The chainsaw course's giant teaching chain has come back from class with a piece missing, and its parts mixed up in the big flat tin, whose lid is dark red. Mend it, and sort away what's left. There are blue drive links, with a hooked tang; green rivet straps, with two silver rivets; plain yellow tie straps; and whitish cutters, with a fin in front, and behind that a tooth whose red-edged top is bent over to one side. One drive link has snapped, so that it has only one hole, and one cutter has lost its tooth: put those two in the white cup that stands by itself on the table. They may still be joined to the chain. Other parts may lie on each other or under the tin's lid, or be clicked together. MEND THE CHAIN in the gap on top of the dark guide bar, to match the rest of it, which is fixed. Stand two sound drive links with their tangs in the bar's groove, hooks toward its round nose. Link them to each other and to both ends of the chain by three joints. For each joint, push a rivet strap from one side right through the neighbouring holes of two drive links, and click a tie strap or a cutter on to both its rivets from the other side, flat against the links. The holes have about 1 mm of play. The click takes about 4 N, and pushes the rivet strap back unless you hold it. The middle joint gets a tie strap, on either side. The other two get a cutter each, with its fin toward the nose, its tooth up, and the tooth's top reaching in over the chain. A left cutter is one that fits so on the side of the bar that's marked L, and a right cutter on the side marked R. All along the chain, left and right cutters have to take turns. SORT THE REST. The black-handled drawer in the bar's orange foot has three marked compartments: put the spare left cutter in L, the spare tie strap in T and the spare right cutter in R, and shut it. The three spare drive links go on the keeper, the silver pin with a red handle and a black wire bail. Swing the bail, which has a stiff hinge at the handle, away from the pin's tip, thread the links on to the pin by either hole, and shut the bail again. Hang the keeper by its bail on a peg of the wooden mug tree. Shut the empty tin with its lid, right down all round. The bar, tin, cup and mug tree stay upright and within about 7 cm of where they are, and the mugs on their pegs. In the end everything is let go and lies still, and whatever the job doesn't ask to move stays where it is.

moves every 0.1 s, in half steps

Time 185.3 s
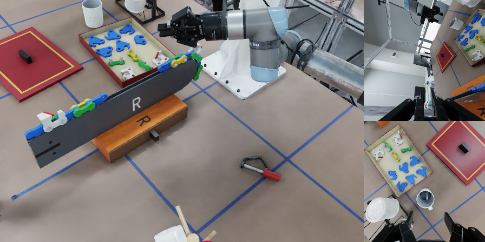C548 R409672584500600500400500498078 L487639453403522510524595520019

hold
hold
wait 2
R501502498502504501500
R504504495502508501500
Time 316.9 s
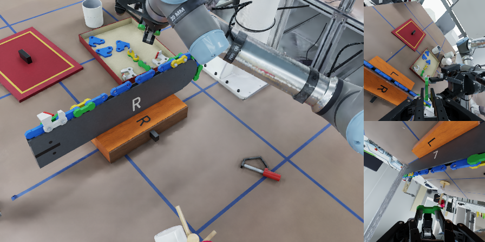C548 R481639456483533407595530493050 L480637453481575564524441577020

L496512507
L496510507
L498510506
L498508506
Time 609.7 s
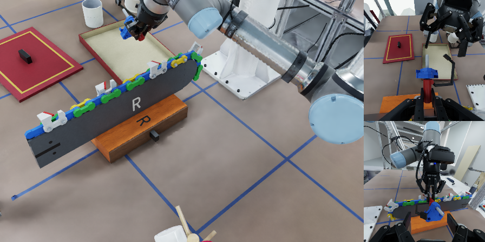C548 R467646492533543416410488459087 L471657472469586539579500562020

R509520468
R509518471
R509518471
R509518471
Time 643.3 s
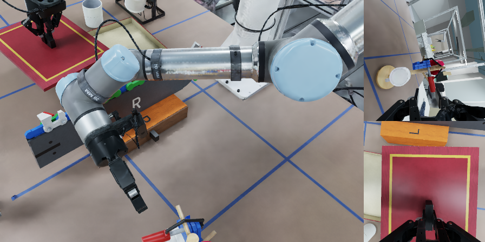C548 R394681491500600499431499427019 L486661329556528422498406465044

R518482489
R510490495
R504494498
hold
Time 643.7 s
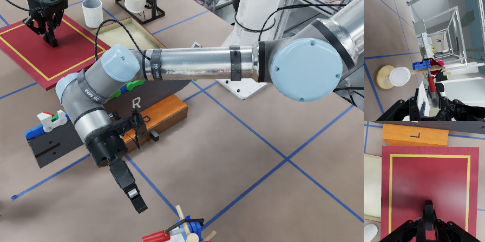C548 R396680490500600499431499427019 L486661329556528422498406465044

hold
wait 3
R511514509
R542542531502502501490
R587580568503506500490
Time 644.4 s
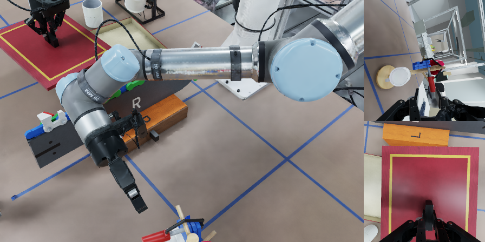C548 R397681491500600499431499427019 L486661329556528422498406465044

R639612608503512500490
R683630649503516497490
R653602626501514498490
R670592646500516497490
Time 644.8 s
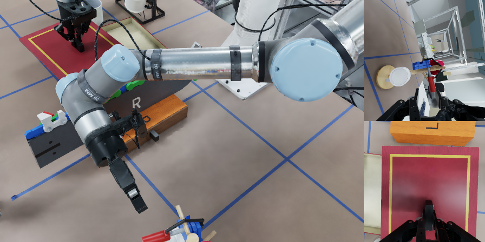C548 R413694503500600501428500431019 L486661329556528422498406465044

R677574657500518494490
R683558665498518493490
R671538657498518493490
R635520625498514493490
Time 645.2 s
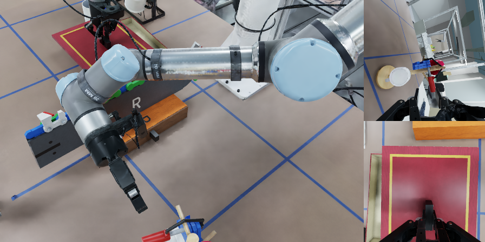C548 R436703524502600500423502437019 L486661330556528422498406465044

R591508584498510496490
R553502549500506497490
R527500526
R514500512
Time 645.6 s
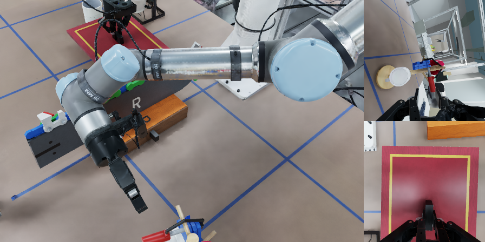C548 R445704532504600500421503439019 L486661330556528422498406465044

R506500505
R503500503
hold
hold
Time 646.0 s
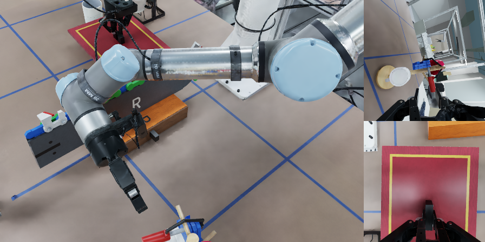C548 R446704532504600500421503439019 L486661330556528422498406465044

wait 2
R500502500
R500504500
R500506500
R500508503
R500510503
R500510503
R500510503
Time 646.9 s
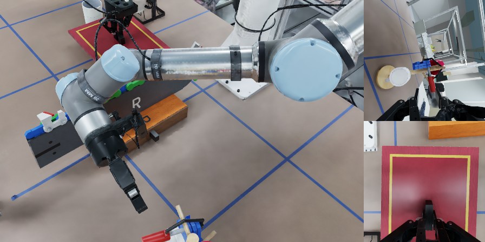C548 R446704532504600499421503439019 L486661330556528422498406465044

R500510503
R499510504
R499510504
R499510504
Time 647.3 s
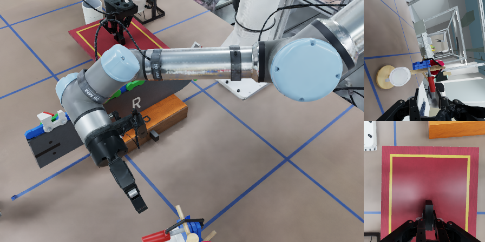C548 R446705532504600499421503439019 L486661330556528422498406465044

R500510503
R500510503
R500510503
R500510503
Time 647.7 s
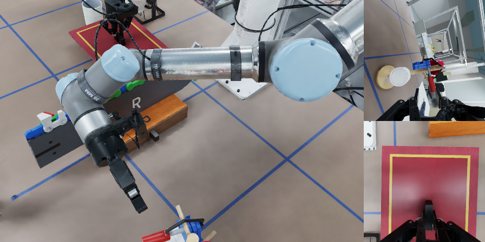C548 R446706533504600499421503439019 L486661329556528422498406465044

R500510503
R500510503
R500510503
R500510503
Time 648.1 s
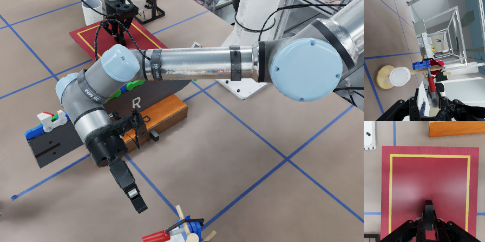C548 R446707533504600499421503439019 L486661330556528422498406465044

R499510504
R499510504
R502510504
R502510504
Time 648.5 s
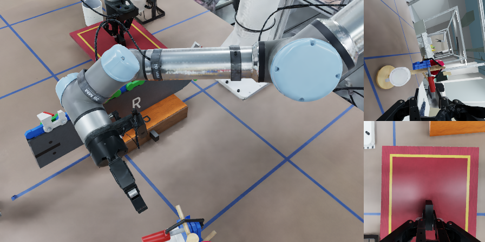C548 R446708533504600499421503439019 L486661330556528422498406465044

R502510504
R500510503
R500510503
R500508503
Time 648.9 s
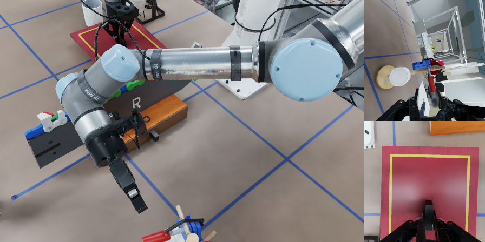C548 R447709533504600499421503439019 L486661329556528422498406465044

R502508504
R502508504
R502506504
R503506505
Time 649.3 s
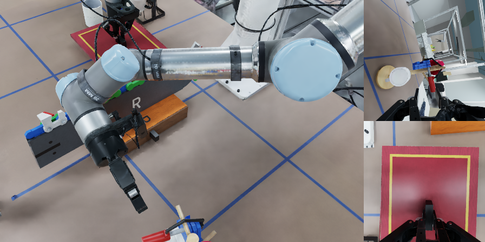C548 R447710534504600499421503439019 L486661329556528422498406465044

R503504505
R505504507
R505502507
R506502505
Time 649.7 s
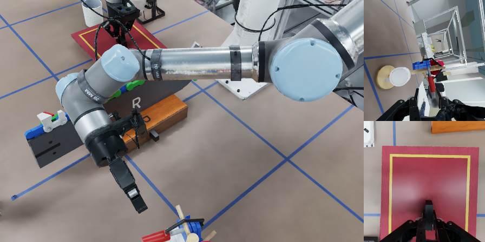C548 R447710534504600500421503439019 L486661329556528422498406465044

R506500505
R507500504
R507500504
R507500504
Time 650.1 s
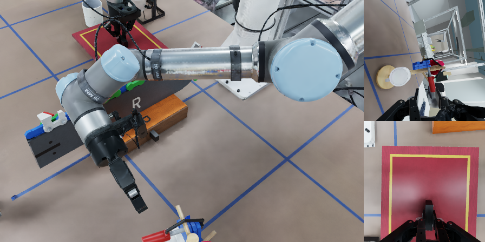C548 R448710535504600500421503439019 L486661329556528422498406465044

R506500505
R506500505
R506500505
R506500505
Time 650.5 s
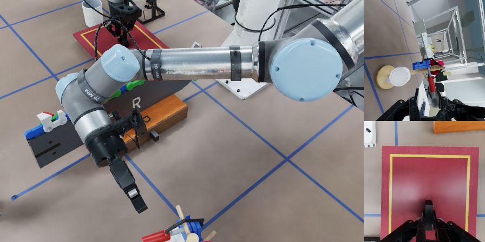C548 R449710535504600500421503439019 L486661329556528422498406465044

R506500505
R506500505
R506500505
R507500504
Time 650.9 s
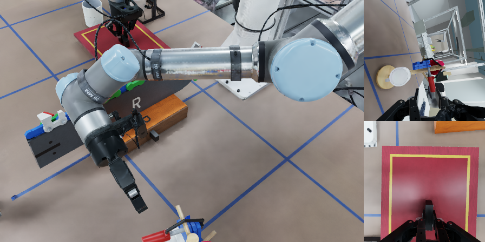C548 R450710536504600500421503439019 L486661329556528422498406465044

R507500504
R509500502
R509500502
R509498502
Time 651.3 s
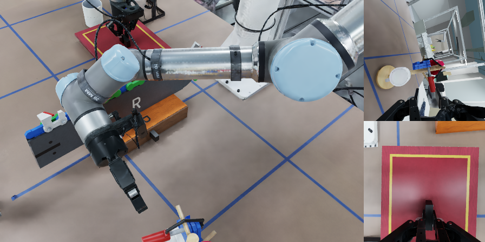C548 R451710536504600500421503439019 L486661329556528422498406465044

R507498501
R507498501
R507500501
R507500501
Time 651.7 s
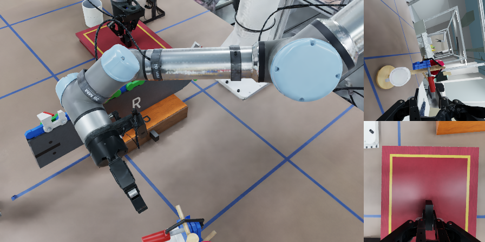C548 R452710536504600500421503439019 L486661329556528422498406465044

R507500501
R507500501
R507500501
R507500501
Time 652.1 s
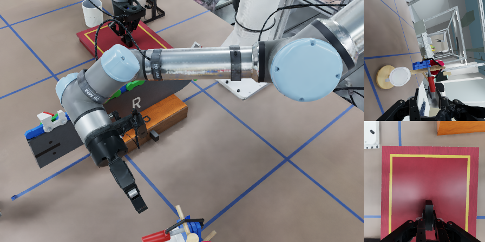C548 R452710536504600500421503439019 L486661329556528422498406465044

R507500501
R507502501
R508502499
R508502499499500502490
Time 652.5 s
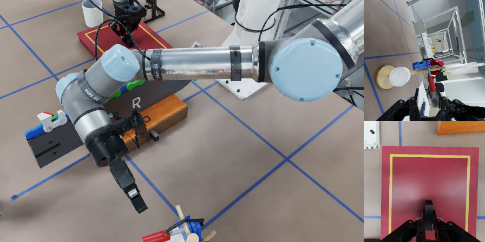C548 R453710537504600500421503439019 L486661329556528422498406465044

R508502499
R506504500499500504490
R506502500
R503504500
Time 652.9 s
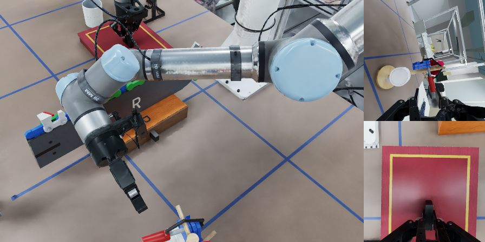C548 R454711536502600499421501439019 L486661329556528422498406465044

R503504500499500504490
R500506500
R500506500500500506490
R500506500
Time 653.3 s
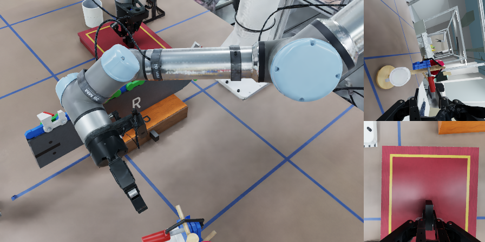C548 R454711536501600499421500439019 L486661329556528422498406465044

R500506500
R500506500
R500506500
R500506500
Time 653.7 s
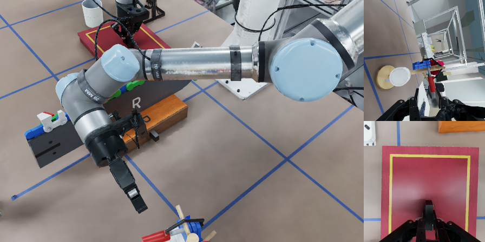C548 R454712536500600499421499439019 L486661329556528422498406465044

R500506500
R500508500
R500506500
R500506500
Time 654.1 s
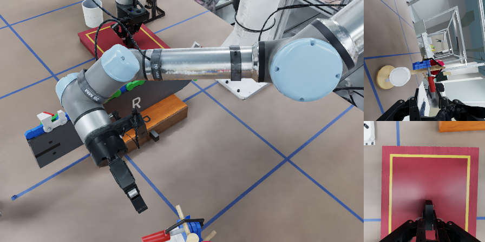C548 R454713537499600499421499439019 L486661329556528422498406465044

R500506500
R500506500
R500506500
R500506500
R500500500
hold
R500498500
R500496503
R500494503
R500494503
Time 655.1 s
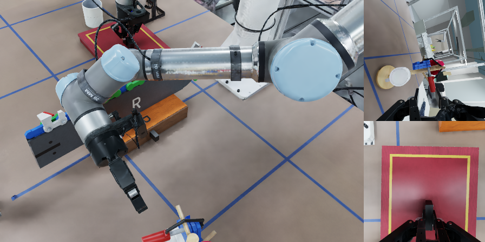C548 R454713536499600499421499439019 L486661329556528422498406465044

R500496503
hold
hold
hold
R499500502500500500522
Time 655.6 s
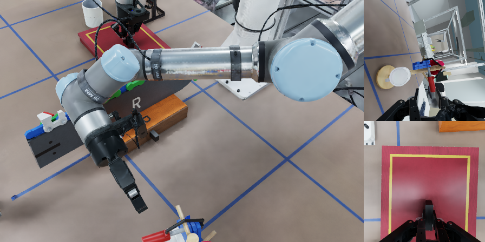C548 R454712537499600499421499439019 L486661329556528422498406465044

R500500500500500500522
R500500500500500500522
R500500500500500500522
R500500500500500500520
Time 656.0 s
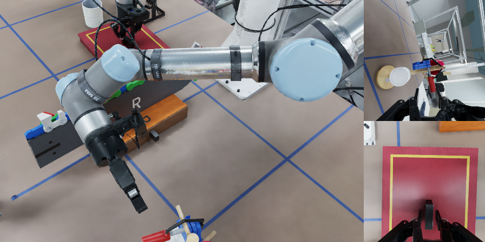C548 R454712537499600499421499439039 L486661329556528422498406465044

hold
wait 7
R500470500
R500440500
R500412500
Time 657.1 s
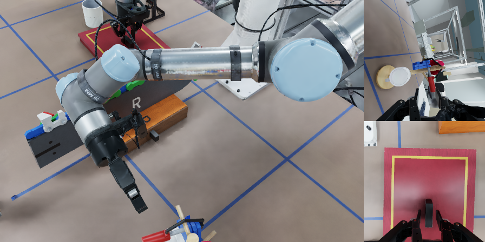C548 R454711537499600499421499439041 L486661329556528422498406465044

R499392502
R499382502
R499378502
R499406502
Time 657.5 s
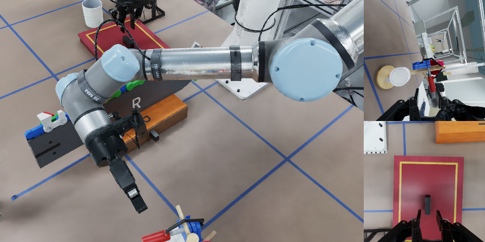C548 R454698537499600499421499439041 L486661329556528422498406465044

R499436502
R499464502
R500482500
R500492500
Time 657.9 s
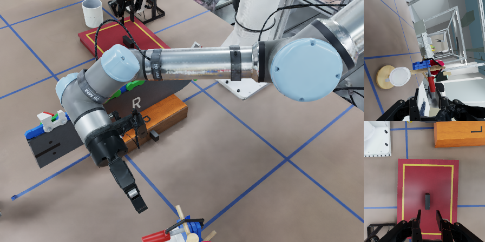C548 R454690537499600499421499439041 L486661329556528422498406465044

hold
R500504500
R500506500
R500506500
R500506500
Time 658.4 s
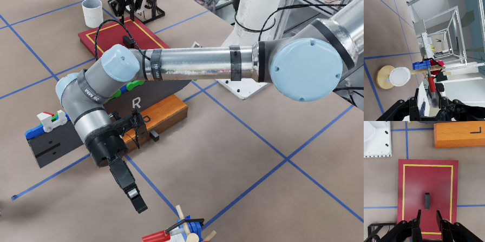C548 R454689537499600499421499439041 L486661329556528422498406465044

R500506500
R502504501
hold
hold
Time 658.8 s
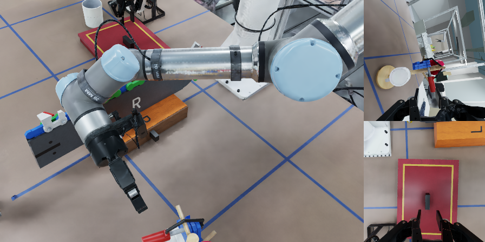C548 R454690537499600499421499439041 L486661329556528422498406465044

hold
hold
hold
hold
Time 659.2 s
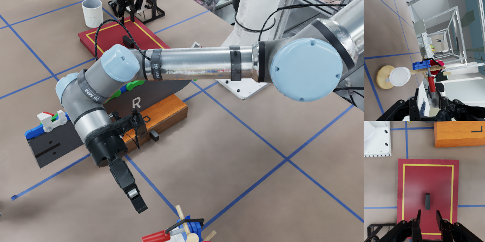C548 R454690537499600499421499439041 L486661329556528422498406465044

hold
hold
hold
hold
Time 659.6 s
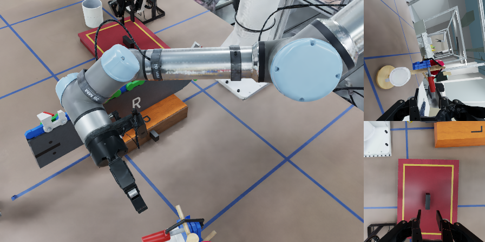C548 R454690537499600499421499439041 L486661329556528422498406465044

hold
hold
hold
hold
